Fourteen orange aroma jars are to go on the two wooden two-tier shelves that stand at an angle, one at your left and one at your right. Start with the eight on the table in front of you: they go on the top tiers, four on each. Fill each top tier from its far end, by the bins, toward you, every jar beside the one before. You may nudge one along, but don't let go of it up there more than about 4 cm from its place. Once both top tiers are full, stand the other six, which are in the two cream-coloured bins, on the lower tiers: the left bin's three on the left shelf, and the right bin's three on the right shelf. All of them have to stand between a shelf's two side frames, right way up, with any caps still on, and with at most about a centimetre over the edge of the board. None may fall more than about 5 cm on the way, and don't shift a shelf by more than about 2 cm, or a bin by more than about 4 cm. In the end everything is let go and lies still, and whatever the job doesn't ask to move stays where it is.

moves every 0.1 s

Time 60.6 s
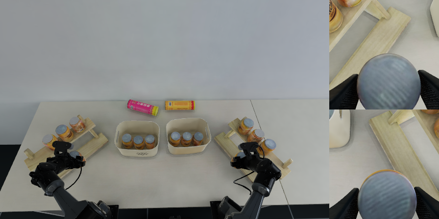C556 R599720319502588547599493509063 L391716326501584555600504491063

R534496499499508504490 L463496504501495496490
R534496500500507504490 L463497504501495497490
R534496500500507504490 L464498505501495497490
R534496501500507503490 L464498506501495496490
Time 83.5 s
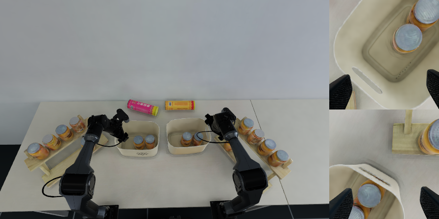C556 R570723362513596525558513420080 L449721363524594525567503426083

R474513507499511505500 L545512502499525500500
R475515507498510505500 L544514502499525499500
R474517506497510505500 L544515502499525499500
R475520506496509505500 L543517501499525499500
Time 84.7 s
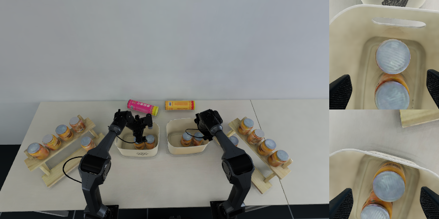C556 R557736367510598516538511408080 L479734367534594509516504401083

R492508498497501501500 L512509497498506500500
R493507498497501501500 L510509497498505500500
R493507498497501501500 L509509497498505500500
R492508498497501501500 L509509497498504500500
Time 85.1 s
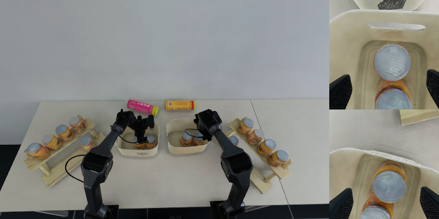C556 R557737368510598515537510408080 L481736367534594507511503401083

R492508498 L509509497498504500500
R493506497 L508506496498503500500
R494504497 L506504497
R494503497 L505502497
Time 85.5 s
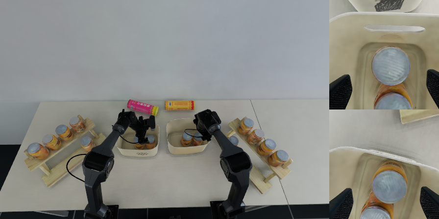C556 R556738368510599514536509407080 L482738367534594506510502400083

R494503497 L504502497
R495503497 L504502497
R496502497 L504502497
R498501498 L503502497
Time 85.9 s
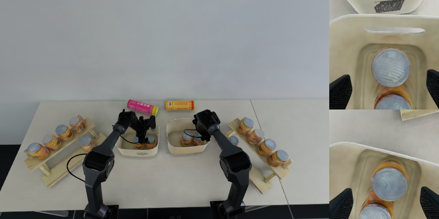C556 R555739367509599513536509407080 L483738367535594505509502400083

L502501498
hold
hold
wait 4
R498512499497501498500 L504509499500505500500
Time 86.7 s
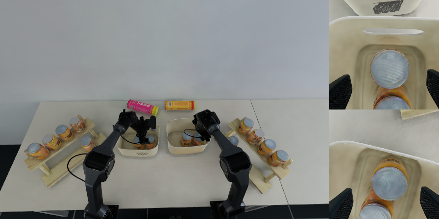C556 R555739367509599513536509407080 L484739366535594504508502400083

R496525499494502496500 L507517499500510500500
R497530499493501496500 L507526499500510500500
R500529500494500497500 L505530500500508499500
R502521501497500498500 L502527501501504499500
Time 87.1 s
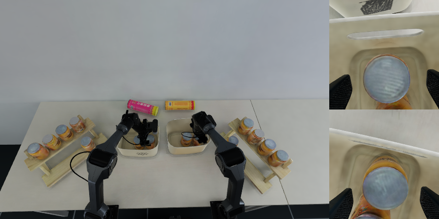C556 R553749366512599504535500406080 L486746365535594499497500400083

R502515502 L500524501
R503511502 L499518501
R502509502 L499513501
R503506502500499498496 L499508501500499500494
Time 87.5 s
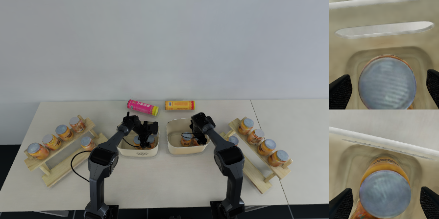C556 R553752366512599503535499406079 L486751365536593499496501400082

R503503502 L498505500500499501494
R503502501 L498504500
R502500502 L498503500
R502499502 L498503500
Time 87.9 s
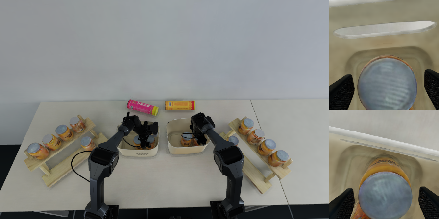C556 R553753366513599503535498406077 L487752365536593499496501400078

R502499502 L498503500
R502499502501500500491 L498503500500499500492
R501500502501500500491 L498502499500499500492
hold
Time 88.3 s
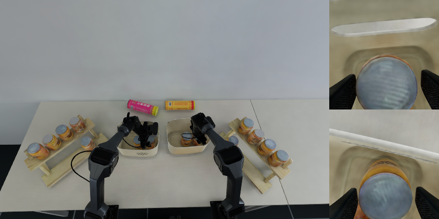C556 R554753366514599503535498407068 L486752365536593499497501400071

hold
hold
hold
R500500500500500500460 L500498501501500500460
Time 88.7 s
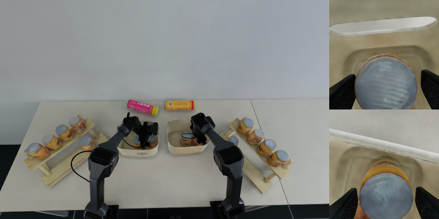C556 R554753366514599504536498407064 L486753365536593500497501400067

R500500499500500500460 L500499501500500500460
R500500499500500500460 L500499500500500500460
R500500499500500500460 L500499500500500500460
R500500499500500500460 L500499501500500500460
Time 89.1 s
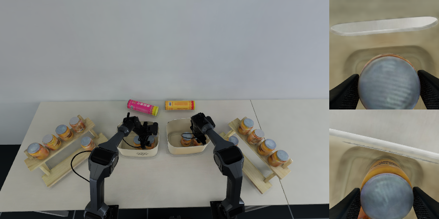C556 R554753366514599504536499407060 L486753365536593500497501400063

R500489499501500500490 L500488500
R501479499502500501490 L500478500
R501467500505500501490 L500467500
R500458500508500502490 L501456501502500499490
R499465501507500502490 L502464502503499499490
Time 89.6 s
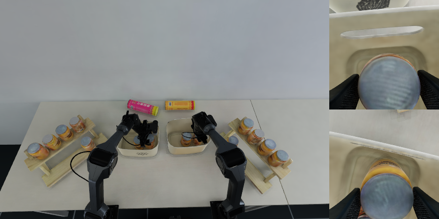C556 R554746366512599508535503406060 L486746364535594499497500400063

R500477501505500501490 L502477502503499499490
R500488501 L501488502
R500491501 L501491502
R500491501 L501491502
R500491501 L501491502
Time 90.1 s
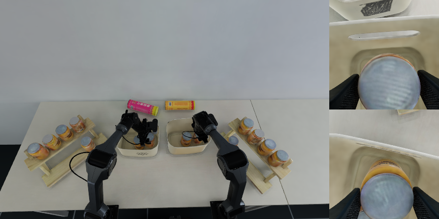C556 R554744366512599509535505406060 L486743365535594500498501400063

R500492501 L501492502
R500494502 L501494502
R499496502 L501496501
R499497502
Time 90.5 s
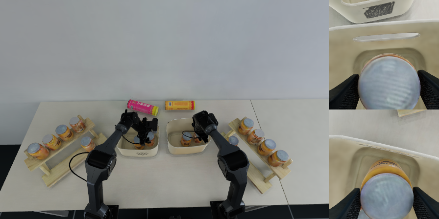C556 R554742366512599511535506407060 L486741365536593501498502400063

hold
hold
hold
hold
R501492498502499501490 L500487499501498499490
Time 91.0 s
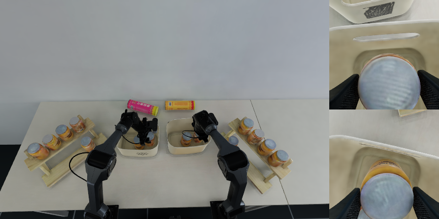C556 R554741367512599511535506407060 L486741365536593501498502400063

R501483497504498501490 L500474497502496497490
R502474494506498502490 L497460493503490496490
R503471492507497502490 L493453490503486495490
R504468489507495502490 L485457487502481496490
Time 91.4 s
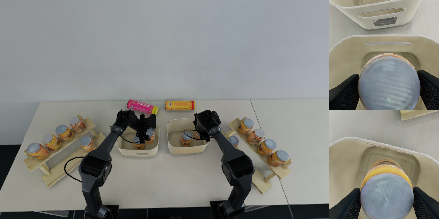C556 R554732365509598519537515408060 L485726363539592510509507401063

R504465487508494502490 L478465485500479496490
R504464484508492502490 L470475486498477498490
R503465481508491502490 L466481487498477499490
R505471481507490501490 L463485488498477499490
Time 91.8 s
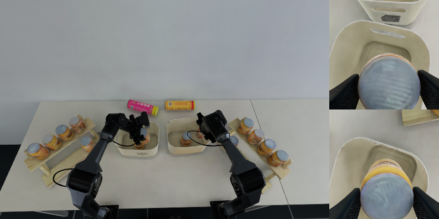C556 R555718360506595530544524413060 L475715358538591519532506406063

R505476481506490501490 L462488488498477499490
R509482481504490500490 L461490489498477500490
R514486481503491499490 L461492490498477500490
R519490482502491497490 L460495489498477500490
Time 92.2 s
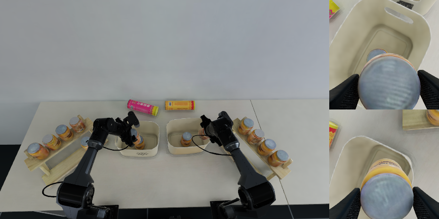C556 R559711353503593535553529420060 L462710354533591527555505417063

R521493482502491496490 L459497489498477500490
R523497482501491495490 L459499489498477500490
R524500483500491495490 L458500489498477500490
R524503484499491495490 L458502489498477500490
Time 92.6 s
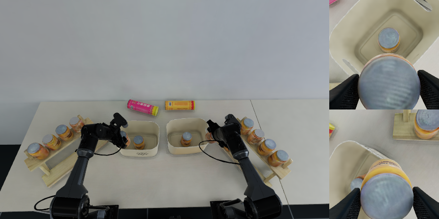C556 R567709346505593537562526426060 L448708350525591533574503433063

R524505484499491494490 L458504489498477500490
R525508485498492494490 L458505490498477500490
R525509486497492494490 L457506490498477500490
R526511488496492495490 L457508491498478501490
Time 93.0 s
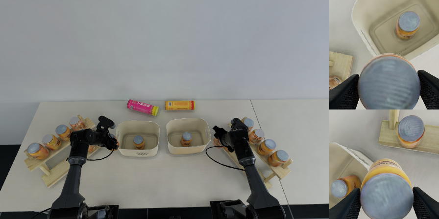C556 R576710340509593535570519431060 L434708345517592537589502454063

R525512488495492495490 L457509491497478501490
R525514489495492496490 L457510491497478500490
R525515489494492496490 L457511492497478500490
R525516491493492497490 L458513492497479500490
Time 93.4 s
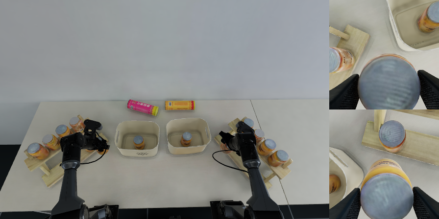C556 R586714335512595529577510437060 L420710341508593536597501477063

R525516492493492497490 L458515492497479500490
R525518494493492498490 L457516493498479500490
R525520495492493499490 L457516495498479501490
R524523497491493501490 L457518497499479501490
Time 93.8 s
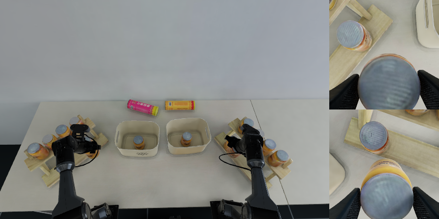C556 R595718331513596523582502442060 L406713337500594535600500500063

R524524499490493502490 L457521498499479501490
R524526500491493503490 L457524500500480500490
R523526501491493503490 L458526501500480500490
R523526503494494503490 L459528502500481501490
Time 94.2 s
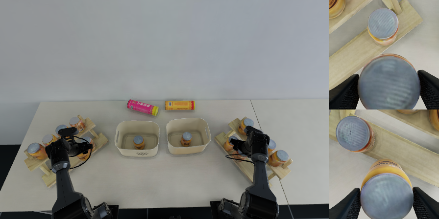C556 R603724329511599512586497449060 L394719335492594534597500523063

R523526506496495503490 L459529503500482501490
R522527508499495502490 L461531505500483501490
R521529508500496501490 L462532506500483501490
R517529507501497501490 L467532508500486501490
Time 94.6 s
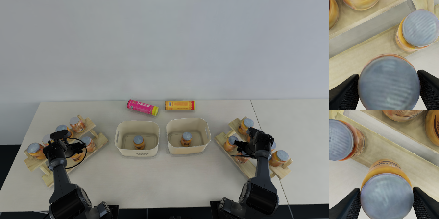C556 R610731330510599510589496454060 L382727336486594531591500541063

R513526507 L472531507501489501490
R509522506501499502490 L477527507501491501490
R507519506 L482524506500494501490
R505516505 L486521505500496501490
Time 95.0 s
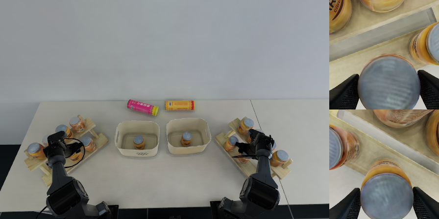C556 R613737331509599511589497456060 L377734338484594531587499549063

R504515504 L489519503500497501490
R503513503 L490517502
R502511503 L492514501
R502512503 L493513501
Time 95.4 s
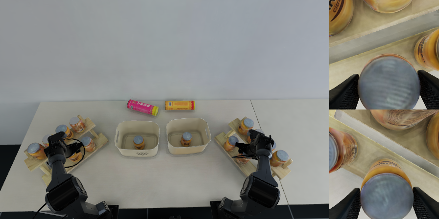C556 R614739331509599511590497456060 L375737339483594531586499550063

R502513503 L493514501
R502514503 L493516501
R502513503 L493516501
R501511503 L494513500
